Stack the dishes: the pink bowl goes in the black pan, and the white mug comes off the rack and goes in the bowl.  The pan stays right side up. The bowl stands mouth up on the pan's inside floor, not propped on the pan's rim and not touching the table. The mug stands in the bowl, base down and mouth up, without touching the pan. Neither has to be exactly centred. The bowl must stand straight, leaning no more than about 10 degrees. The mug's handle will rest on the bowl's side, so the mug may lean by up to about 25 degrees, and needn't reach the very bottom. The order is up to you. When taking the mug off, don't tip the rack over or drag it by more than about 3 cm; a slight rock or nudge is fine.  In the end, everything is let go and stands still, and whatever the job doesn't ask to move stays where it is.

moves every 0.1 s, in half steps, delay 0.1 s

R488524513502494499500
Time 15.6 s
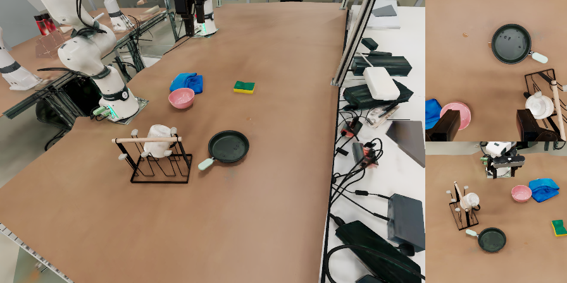C548 R486552402493600502471500404063e383493450

R478548527504488498500
R468570539505482497500
R461578551507478496493
R455580558509478496493
R454578559508476494495
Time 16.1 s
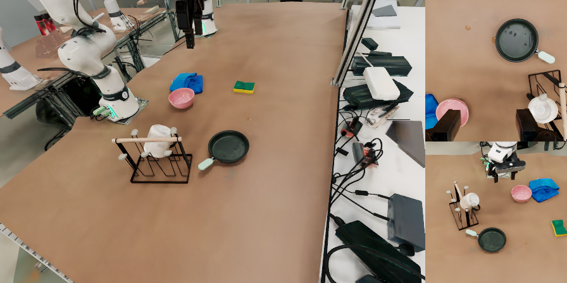C548 R483562406492600504478502402059e379492452

R452576560508476494500
R452576560510476493500
R454576559510478493500
R455576558510478493493
R455576558510478493493
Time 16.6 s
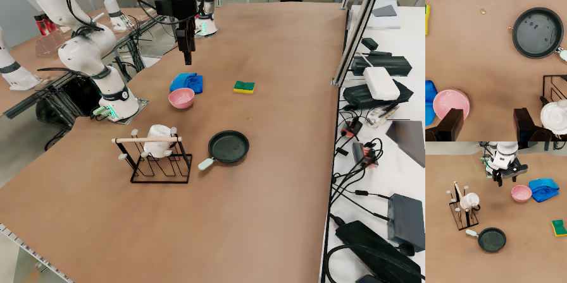C548 R475579415492599508493507401056e371491455

R457576557508478494495
R457576557507478492500
R457576557509478491500
R457574557510478493500
R456574556510478493493
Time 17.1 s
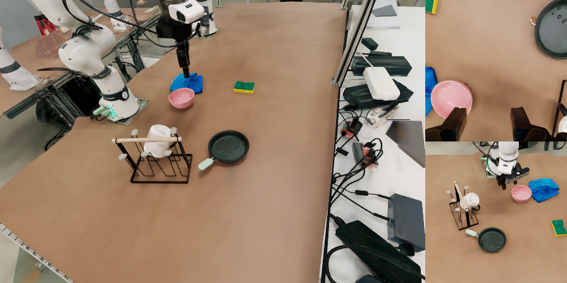C548 R468594424492599511506512401050e365491457

R460574554510478493493
R460574554509478491495
R460574554510478493500
R460574554510478493500
R462572553510478493500
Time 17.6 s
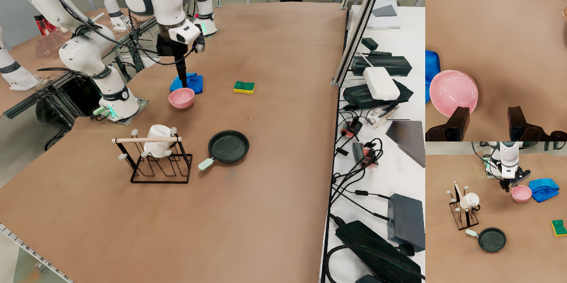C548 R461609432491599515520516403043e363491458

R465574551510478493493
R467576550510480493493
R472572546508482494494
R480556535506488495500
R488550526506492495500
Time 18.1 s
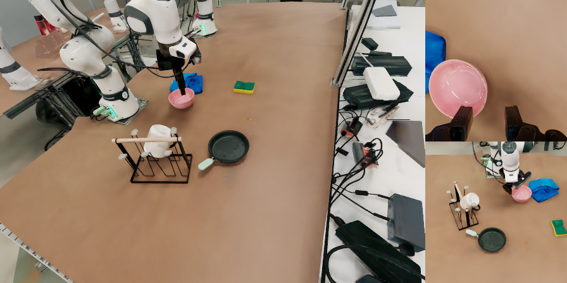C548 R454623440491598517532519407036e363491457

R495546521504496496500
R499544516504496496500
R499540516
R501534515
R502528513
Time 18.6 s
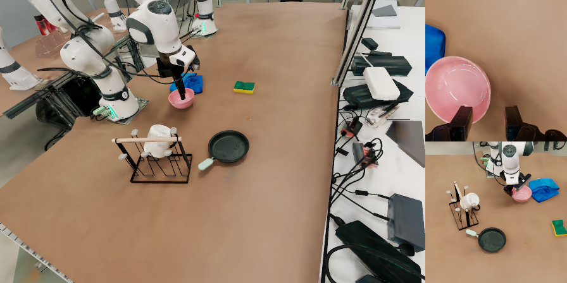C548 R452630442492598518534520408036e365491457

R504524512
R504522512
R504522512
R503522510
R504516509
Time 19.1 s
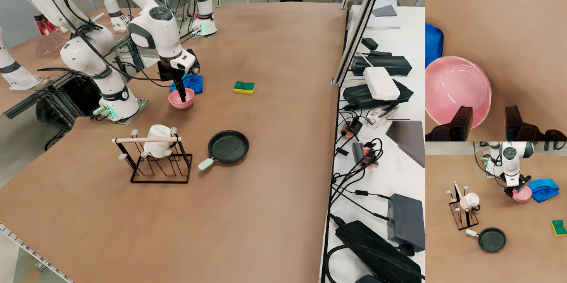C548 R452634444492598518534520408036e368491456

R504512507
R505506506
R505504506
R505502506
R505502506
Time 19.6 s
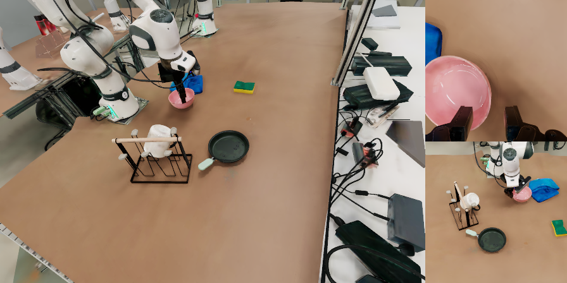C548 R452636444492598518534520408036e369491456

R504502504
R502502504
hold
hold
hold
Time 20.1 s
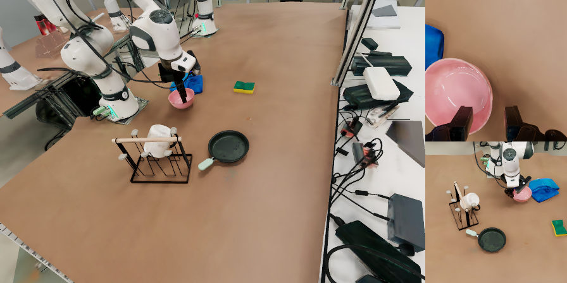C548 R452636445493598519535521409036e370491455

hold
R500530504
R498560510
R496562511
R493570513
R495570512
R499550507501498502464
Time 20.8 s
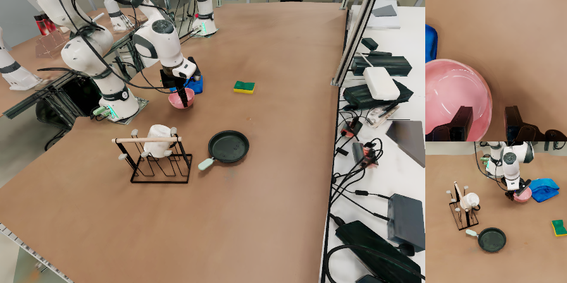C548 R452645446493598519534521408036e376492454

R500530504501498502464
R503512501500498500466
R507500501500498500474
R510496502500498500481
R508496503500500500489
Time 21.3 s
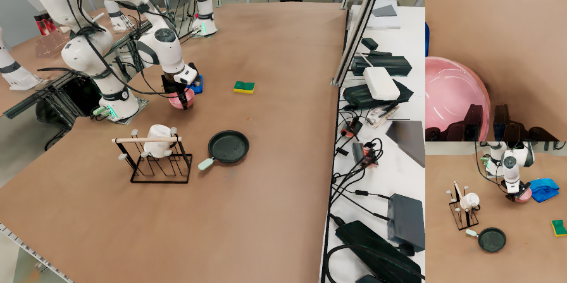C548 R451650447492598519535521409005e383493454

R507496501
hold
hold
hold
hold
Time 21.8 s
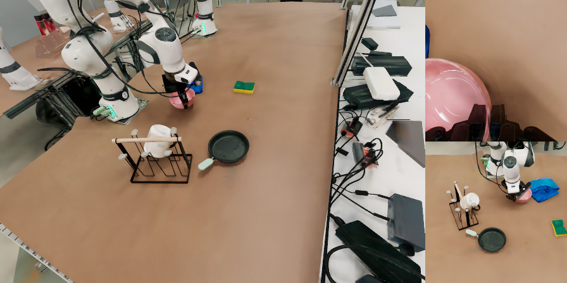C548 R452650447493598519535521409004e382492454

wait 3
R498462496
R500426491
R505388466
R508364440
R509356415
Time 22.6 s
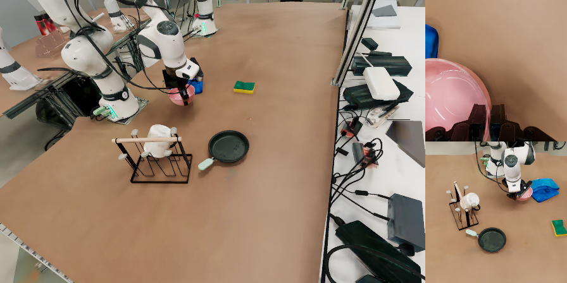C548 R453642446490597520536522409004e378492454

R506360401
R509372393
R514382390
R521410395
R526432400
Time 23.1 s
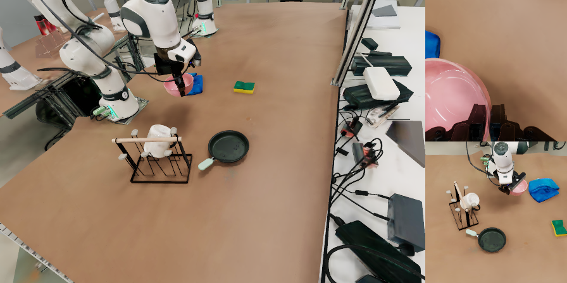C548 R457618429493598520534521408004e365491455

R527452403
R519474427
R526490427499494503497
R532498421499494503497
R539498409499494503497
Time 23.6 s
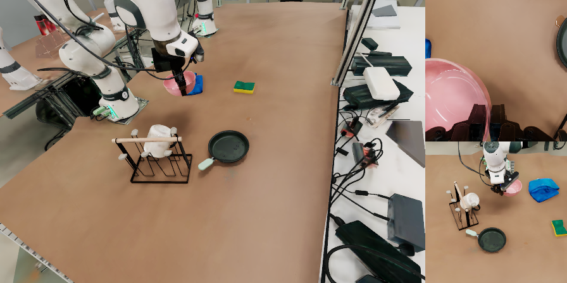C548 R462609416494598520534521408004e369491453

R531500424
R535506422
R541512421
R549516415
R539514431
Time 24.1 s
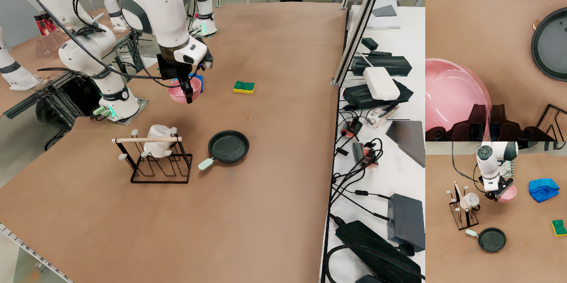C548 R470610402493598518535520408004e381493448

R544518431
R547520429
R555520423
R544516435
R548522435
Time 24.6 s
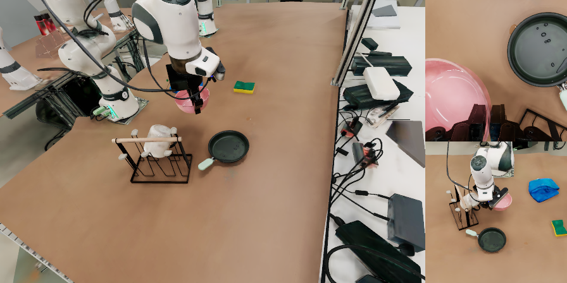C548 R478614390492598518535520408004e393497442

R554526435
R562530428
R549524442
R553530442
R559534443
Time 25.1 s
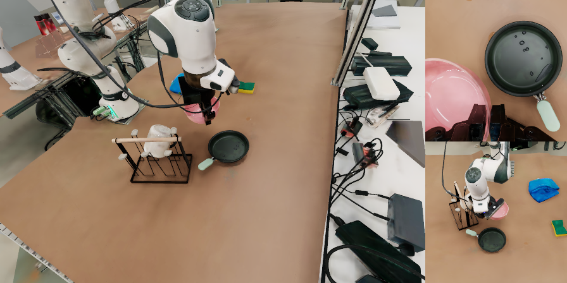C548 R486618382492598519535520408004e404503437

R568538439
R554528451
R557534449
R560536450
R564536450
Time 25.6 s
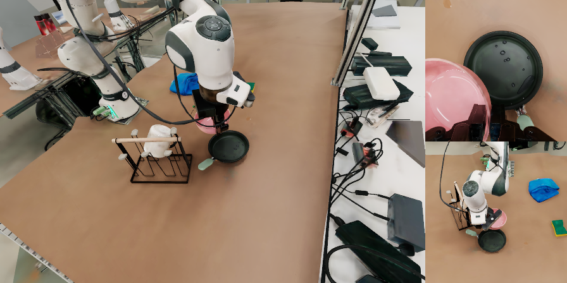C548 R496626374492598519535520408004e415512431

R558532455
R547534461
R537532468
R530528471
R523522475
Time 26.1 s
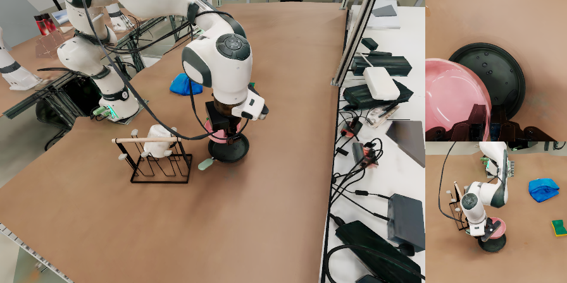C548 R503634369491598519535521409004e422521427

R521516478
R517512480
R516508483
R516508483
R516508483
